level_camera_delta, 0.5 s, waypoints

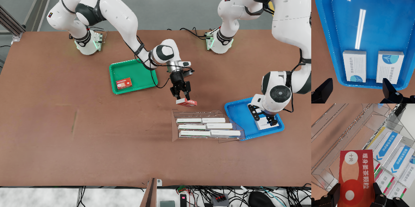R 153 846 320, 30 33 -90, 60 -79 -9, 60. L 639 905 244, 41 91 -1, -21 10 97, 88. Camera 1052, -1 94 34, 100 1 0

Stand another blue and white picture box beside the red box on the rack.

R531513458490498500459 L531539474512500499499
